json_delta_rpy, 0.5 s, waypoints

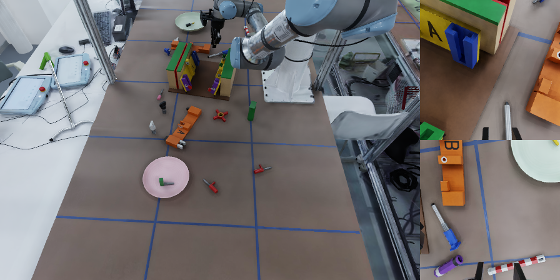R 403 -435 256, -25 4 -97, -16 -99 0, 40. L 413 -231 107, 15 4 -99, 27 -96 0, 31. Camera 377 1112 1026, 3 -58 -82, -100 -4 0

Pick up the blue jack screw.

{"right": {"position": {"x": 0.1, "y": 0.1, "z": 0.0}, "rotation": {"roll": 0.0, "pitch": 0.1, "yaw": 0.0}}, "left": {"position": {"x": -2.9, "y": -20.8, "z": -24.4}, "rotation": {"roll": 0.0, "pitch": 0.4, "yaw": 1.0}}}
